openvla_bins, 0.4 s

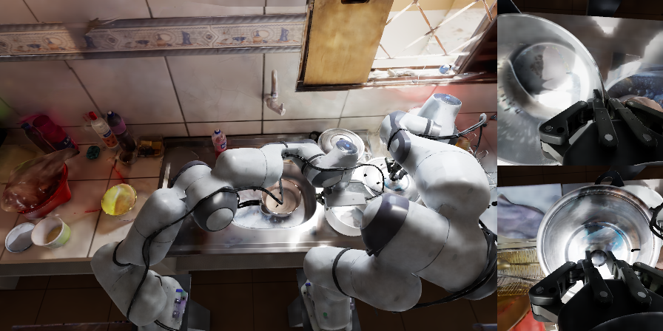R 534 38 1014, 1 64 77, -100 -2 4, 29. L 322 167 1128, 5 66 75, -100 9 -1, 7. Camera 1152, -2 -53 -85

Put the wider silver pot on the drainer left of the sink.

128 128 128 128 128 128 0 128 122 118 128 128 128 1
